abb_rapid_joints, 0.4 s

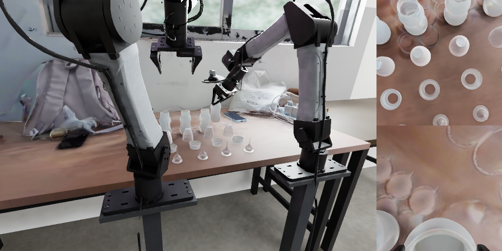R joints 10 102 75 -31 -15 -22, 432 -108 130, 47 34 -82, 59 -81 0, 41. L joints -35 68 85 -78 -13 -20, 230 117 289, 50 -8 -86, -19 -98 -2, 97. Camera -369 230 324, 91 -23 -34, -24 -97 0
T_ROB_R: MoveAbsJ [10.1,101.6,75.0,-30.7,-14.8,-21.6], vmax, fine, tool0;
T_ROB_R: g_MoveTo 41.5;
T_ROB_L: MoveAbsJ [-34.7,68.5,84.7,-78.0,-12.7,-20.1], vmax, fine, tool0;
T_ROB_L: g_MoveTo 97.5;

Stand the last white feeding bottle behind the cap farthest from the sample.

T_ROB_R: MoveAbsJ [7.3,95.6,60.1,-21.9,-16.2,-23.6], vmax, fine, tool0;
T_ROB_R: g_MoveTo 28.7;
T_ROB_L: MoveAbsJ [-38.3,67.2,91.9,-85.3,-22.3,-34.7], vmax, fine, tool0;
T_ROB_L: g_MoveTo 98.0;
